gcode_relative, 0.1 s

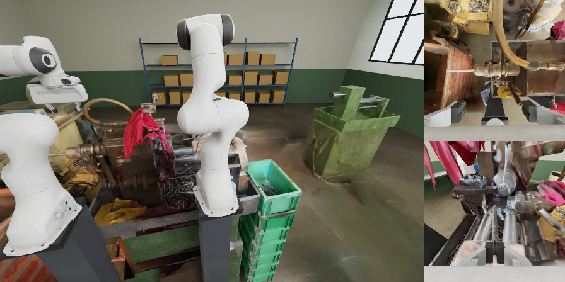R 398 -303 81, -15 70 -70, 98 21 0, 4. L 326 307 320, -1 0 -100, 0 -100 0, 78. Camera -572 -175 570, 86 -19 -47, -22 -98 0

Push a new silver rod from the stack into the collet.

T1 G91 G1 X-2.6 Y15.1 Z-2.3 A0.0 B0.5 C-4.9 S0.0
